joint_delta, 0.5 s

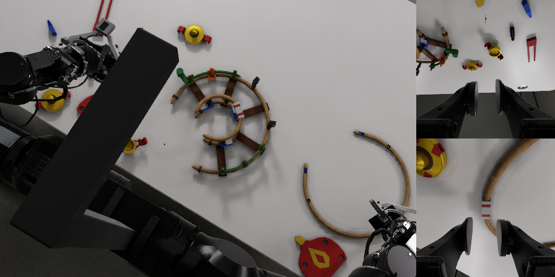R joints 20 53 -30 51 67 0 -48, 295 -452 49, 31 -16 -94, 40 91 -3, 34. L joints 3 -79 18 124 -74 29 41, 265 276 200, 57 -3 -82, 5 100 0, 26. Camera 38 -107 1193, 18 11 -98, 53 -85 0

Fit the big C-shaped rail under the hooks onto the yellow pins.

R519466487427479538532501 L500500500500500500500501
